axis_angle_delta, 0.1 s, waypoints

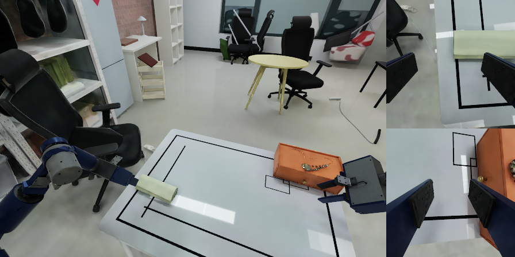R 489 -462 85, 32 42 -85, 92 -36 17, 46. L 541 247 98, 42 -19 -89, -41 -91 0, 86. Base. Camera 113 -3 654, 80 0 -61, 0 -100 0

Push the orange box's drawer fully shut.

right position: -1.3 -0.8 1.6; rotation: -0.90 -0.43 -0.07 0.6; gripper: 5.0
left position: 0.1 -0.1 0.0; rotation: 0.20 0.73 -0.65 0.2
base: 0.0 0.0 0.0
